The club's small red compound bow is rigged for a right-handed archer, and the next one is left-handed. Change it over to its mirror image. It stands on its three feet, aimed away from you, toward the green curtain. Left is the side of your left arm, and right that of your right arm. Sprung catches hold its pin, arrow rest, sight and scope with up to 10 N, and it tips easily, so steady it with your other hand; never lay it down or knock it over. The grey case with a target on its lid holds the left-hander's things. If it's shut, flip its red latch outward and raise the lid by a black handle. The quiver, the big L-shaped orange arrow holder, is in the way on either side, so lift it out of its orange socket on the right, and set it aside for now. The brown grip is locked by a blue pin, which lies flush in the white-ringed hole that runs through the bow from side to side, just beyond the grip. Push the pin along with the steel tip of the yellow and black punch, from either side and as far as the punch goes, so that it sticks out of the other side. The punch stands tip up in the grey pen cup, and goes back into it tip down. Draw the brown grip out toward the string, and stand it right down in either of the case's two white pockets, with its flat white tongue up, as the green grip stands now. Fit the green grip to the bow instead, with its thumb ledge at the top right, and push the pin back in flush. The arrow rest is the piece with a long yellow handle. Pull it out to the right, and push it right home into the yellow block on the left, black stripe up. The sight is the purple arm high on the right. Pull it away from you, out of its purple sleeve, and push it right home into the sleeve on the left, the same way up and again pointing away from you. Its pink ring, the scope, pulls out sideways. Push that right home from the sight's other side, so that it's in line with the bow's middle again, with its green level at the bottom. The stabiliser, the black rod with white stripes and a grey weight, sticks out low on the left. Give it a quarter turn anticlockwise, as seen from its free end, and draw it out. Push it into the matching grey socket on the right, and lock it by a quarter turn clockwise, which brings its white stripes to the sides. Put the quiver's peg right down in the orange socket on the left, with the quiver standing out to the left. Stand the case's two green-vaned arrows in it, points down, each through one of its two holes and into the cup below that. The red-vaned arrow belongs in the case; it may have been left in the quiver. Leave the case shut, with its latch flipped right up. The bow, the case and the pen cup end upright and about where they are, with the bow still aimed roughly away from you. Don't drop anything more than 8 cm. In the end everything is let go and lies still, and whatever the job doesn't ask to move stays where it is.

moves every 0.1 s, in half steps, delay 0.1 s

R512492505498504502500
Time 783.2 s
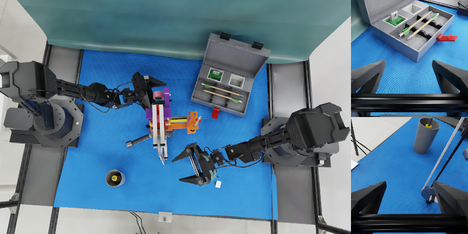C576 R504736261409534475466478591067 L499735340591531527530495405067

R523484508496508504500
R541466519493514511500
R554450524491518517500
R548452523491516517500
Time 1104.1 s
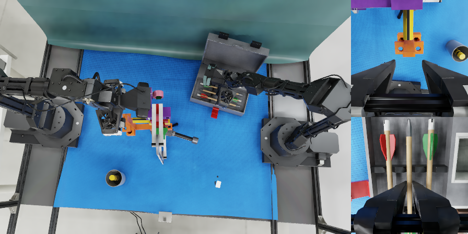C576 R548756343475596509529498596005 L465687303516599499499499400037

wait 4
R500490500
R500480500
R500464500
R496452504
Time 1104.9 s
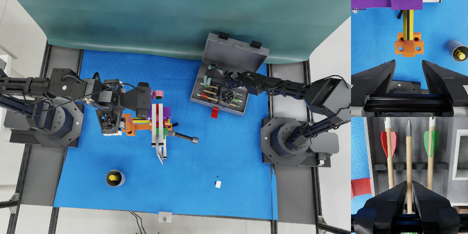C576 R549755342476597508530499595005 L465687303516599499499499400037

R493452509
R489456511
R489468511
R489478511504500504497
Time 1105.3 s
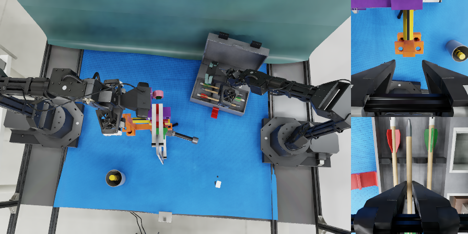C576 R550750341477597507530500596005 L465687303516599499499499400037

R489484511
R491486511
R491486511
R489486511504500504497
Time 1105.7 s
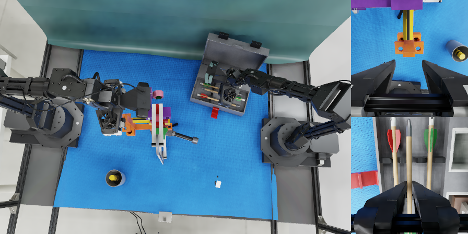C576 R549749341477597507529500596005 L465687303516599499499499400037

R493490509
R494494504
R498496502
hold
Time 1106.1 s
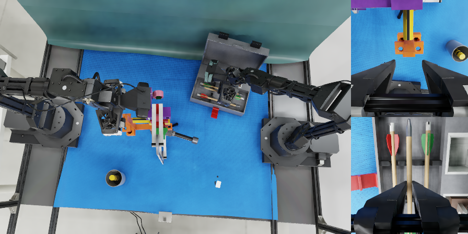C576 R548747342476597509529499596005 L465687303516599499499499400037

hold
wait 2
R488488501496504502497 L500496506508502497500
R476476502492508505497 L501494514516506493500
R458460499485514509497 L503490520523510488500
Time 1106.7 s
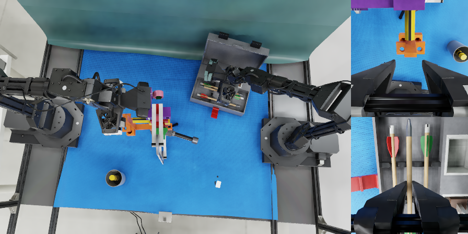C576 R547746343475596508531500595005 L466687304516599502499502400037

R448450498481516511497 L501488520525512486500
R450452498481514509497 L499492516523510488500
R448454496479514510497 L497494518525510488500
R443452494477516512497 L499492520527512488500
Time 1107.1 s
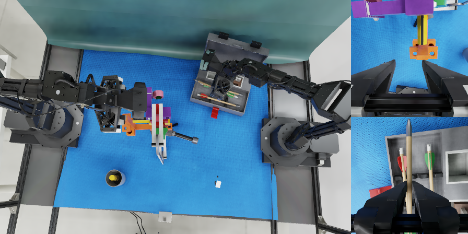C576 R539736344469595502539511591005 L467684308525596514495516401037

R447458494479516510497 L499494518525512488500
R445456494479516510497 L500494522527510488505
R439452492477516512497 L500494524529512488505
R447460490479514512497 L499494520525510488500
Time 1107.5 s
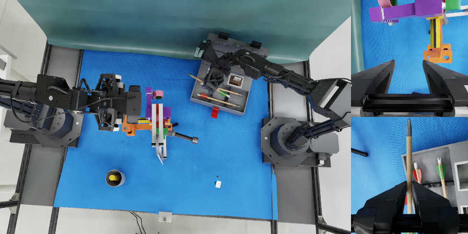C576 R531727344462592495549525584005 L468682312533591526491531405040

R445460490477514512497 L499492520527512488500
R439454488475516514497 L502492524531512486500
R447462490481512511497 L499494518525510490500
R447458490479514512497 L501494520527510488500
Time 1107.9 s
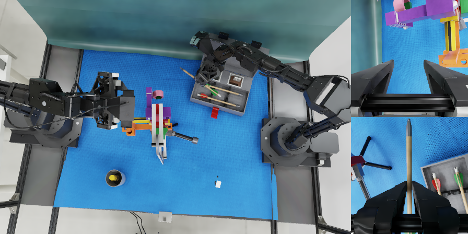C576 R522719344454588488555539574005 L469680316542582538489546412042

R441454490477516512497 L502492524531512488500
R449460490481512511497 L501494518525510490500
R445460490481510511497 L501494520525510488500
R439452492477514514497 L502492522529510486500
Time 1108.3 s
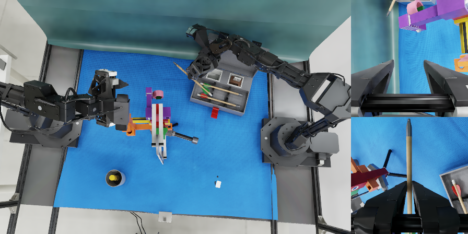C576 R514711345447583483559551562005 L469677319550573547488559420042

R445458492481512511497 L501494520525510488500
R443454492481512511497 L503494518525510488500
R439450494479514512497 L504494522527510488500
R441454494481512511497 L503494518525508488500
